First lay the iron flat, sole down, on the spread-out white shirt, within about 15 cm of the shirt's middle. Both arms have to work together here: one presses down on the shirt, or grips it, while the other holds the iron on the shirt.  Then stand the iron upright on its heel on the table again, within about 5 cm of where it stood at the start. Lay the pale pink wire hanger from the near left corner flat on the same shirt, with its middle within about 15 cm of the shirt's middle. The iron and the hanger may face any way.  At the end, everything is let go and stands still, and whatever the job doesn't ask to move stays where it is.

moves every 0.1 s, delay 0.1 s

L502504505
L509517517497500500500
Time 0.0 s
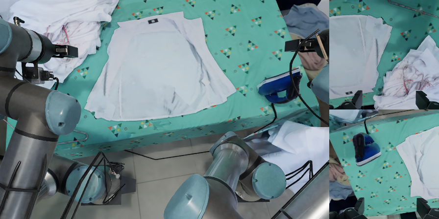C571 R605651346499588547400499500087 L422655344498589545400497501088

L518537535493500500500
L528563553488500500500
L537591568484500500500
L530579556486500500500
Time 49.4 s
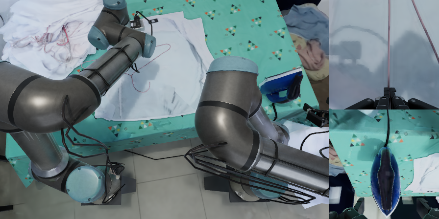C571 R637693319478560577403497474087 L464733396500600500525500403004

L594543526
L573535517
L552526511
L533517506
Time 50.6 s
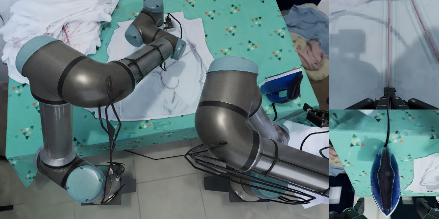C571 R637693319478560577403497474087 L493747405500600500525500403004

L500502500
L500503500
L500504500
L499504500
L499504499
L499504499
L499504499
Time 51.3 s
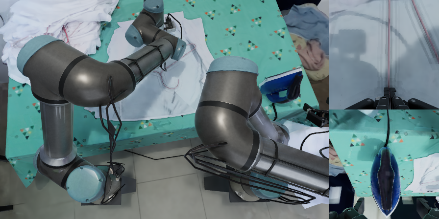C571 R637693319478560577403497474087 L493748406500600500525500403004

L499504499
L499505499
L499505499
L499505499
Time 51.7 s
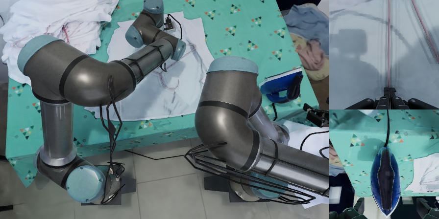C571 R637693319478560577403497474087 L493748406500600500525500403004

L499505499
L499505499
L499504499
L499503499
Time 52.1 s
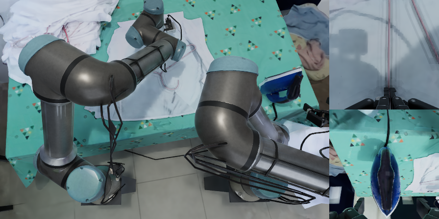C571 R637693319478560577403497474087 L493749406500600500525500403004

L499502499
L499501499
L499501499
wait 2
L499500500500500500522
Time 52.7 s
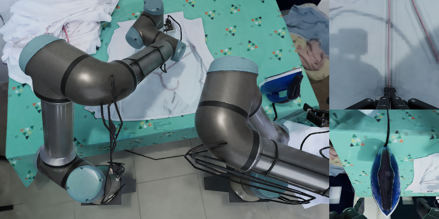C571 R637693319478560577403497474087 L493750406500600500525500403004

L500499500500500500522
L500499500500500500522
L500499500500500500522
L500488500500500500512
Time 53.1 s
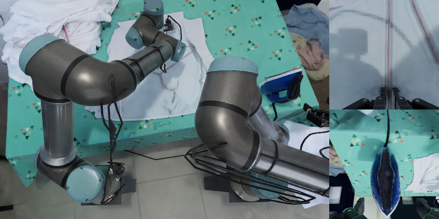C571 R637693319478560577403497474087 L493750405500600500525500403021

L500477500
L496457496
L492439493
L482431483
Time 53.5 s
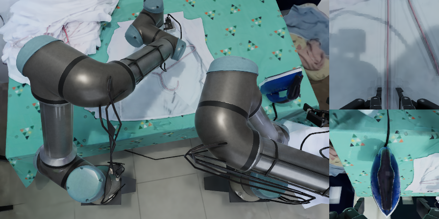C571 R637693319478560577403497474087 L493746405500600499525499403026

L473428475
L466428467
L460430462
L458431459
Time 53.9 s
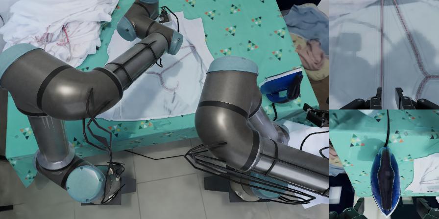C571 R637693319478560577403497474087 L488729400500600500525500403026

L457432458
L467448468
L477465478
L487480487
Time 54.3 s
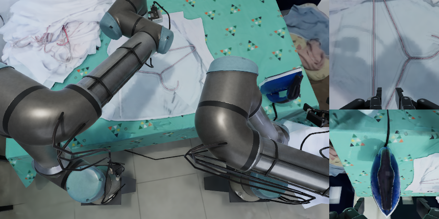C571 R637693319478560577403497474087 L478714390500600500525500403026

L493490493
L497495497
L498497498
L499498499
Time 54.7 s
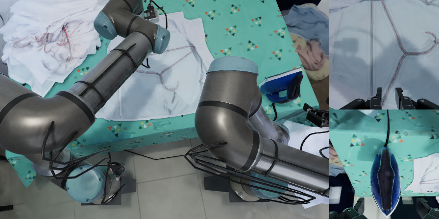C571 R637693319478560577403497474087 L476710388500600500525500403026

hold
hold
hold
hold
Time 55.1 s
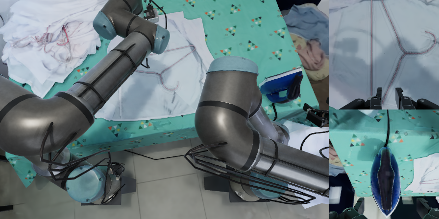C571 R637693319478560577403497474087 L476710388500600500525500403026

hold
hold
hold
hold
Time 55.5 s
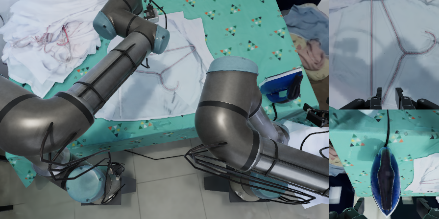C571 R637693319478560577403497474087 L476710388500600500525500403026

hold
hold
hold
hold
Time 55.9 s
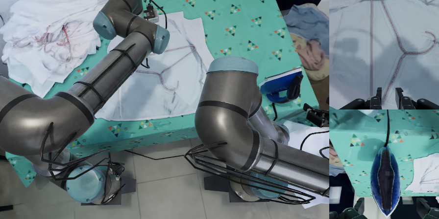C571 R637693319478560577403497474087 L476710388500600500525500403026

hold
hold
hold
hold
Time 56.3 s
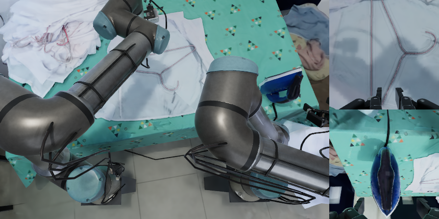C571 R637693319478560577403497474087 L476710388500600500525500403026

done
